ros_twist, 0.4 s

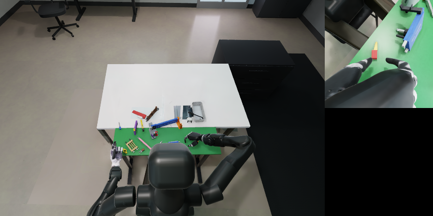R 366 -178 58, -28 40 -87, 82 57 -1, 26, tips 2 90 167, 2 136 185, -10 96 122, -27 101 119, -48 106 117. L 358 342 171, 71 -14 70, 70 29 -65, 21, tips -4 103 163, -3 145 171, 7 110 114, 24 113 115, 42 111 114. Camera -88 40 1249, 56 -3 -83, -4 -100 1

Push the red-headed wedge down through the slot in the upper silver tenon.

right_twist: {linear: {x: -0.019, y: -0.003, z: -0.022}, angular: {x: 0.01, y: 0.00, z: 0.02}}
right_gripper: {position: 0.026}
right_thumb: {thumb_x: 0.000, thumb_y: 0.000, thumb_z: 0.000}
right_index: {index_x: 0.000, index_y: 0.000, index_z: 0.000}
right_middle: {middle_x: 0.000, middle_y: 0.000, middle_z: 0.000}
right_ring: {ring_x: 0.000, ring_y: 0.000, ring_z: 0.000}
right_little: {little_x: 0.000, little_y: 0.000, little_z: 0.000}
left_twist: {linear: {x: 0.000, y: 0.000, z: 0.000}, angular: {x: 0.00, y: 0.00, z: 0.00}}
left_gripper: {position: 0.025}
left_thumb: {thumb_x: 0.000, thumb_y: 0.000, thumb_z: 0.000}
left_index: {index_x: 0.000, index_y: 0.000, index_z: 0.000}
left_middle: {middle_x: 0.000, middle_y: 0.000, middle_z: 0.000}
left_ring: {ring_x: 0.000, ring_y: 0.000, ring_z: 0.000}
left_little: {little_x: 0.000, little_y: 0.000, little_z: 0.000}
